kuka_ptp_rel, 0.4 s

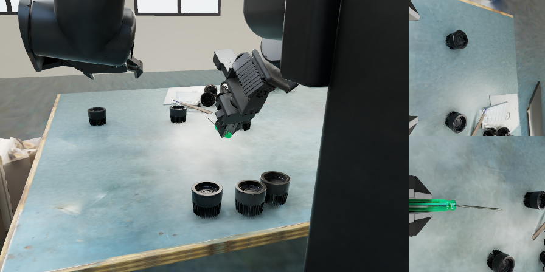R joints 12 0 31 -103 -17 47 -37, 361 -27 84, 64 -1 -76, 10 -99 9, 17. L joints -6 10 -4 -102 7 52 -5, 557 225 193, 79 -13 -60, -16 -99 0, 107. Camera -419 270 371, 90 -28 -34, -29 -96 1

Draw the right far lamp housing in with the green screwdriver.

R: PTP_REL {A1 -0.93, A2 -0.49, A3 4.23, A4 10.76, A5 -8.42, A6 -14.17, A7 -4.87}
R: GRIP(0.0)
